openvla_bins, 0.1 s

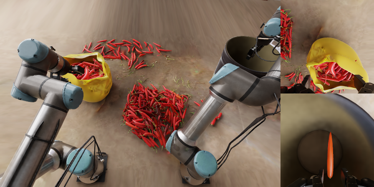R 712 -239 1028, -3 57 82, -82 45 -35, 38. L -340 -101 796, -2 10 99, -100 -2 -2, 87. Camera 1031, 3 -56 -83

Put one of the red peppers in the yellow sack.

118 133 111 128 128 128 108 128 128 128 128 128 128 254
